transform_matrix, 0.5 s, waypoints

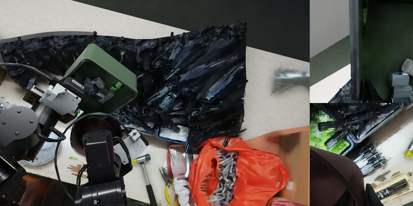R 389 -100 209, 45 2 -89, -56 -78 -30, 14. L 512 27 356, 95 -15 -29, -26 -87 -42, 3. Camera 348 -131 890, 27 -8 -96, 19 -97 13
right matrix: 0.698 -0.556 0.452 0.389 -0.631 -0.775 0.021 -0.100 0.338 -0.300 -0.892 0.209; gripper: 0.014
left matrix: 0.188 -0.264 0.946 0.512 -0.477 -0.867 -0.147 0.027 0.859 -0.423 -0.288 0.356; gripper: 0.003

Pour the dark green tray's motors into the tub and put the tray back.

right matrix: 0.697 -0.551 0.459 0.390 -0.631 -0.775 0.027 -0.100 0.341 -0.309 -0.888 0.211; gripper: 0.008
left matrix: -0.035 -0.129 0.991 0.478 -0.509 -0.851 -0.129 0.033 0.860 -0.509 -0.036 0.376; gripper: 0.000
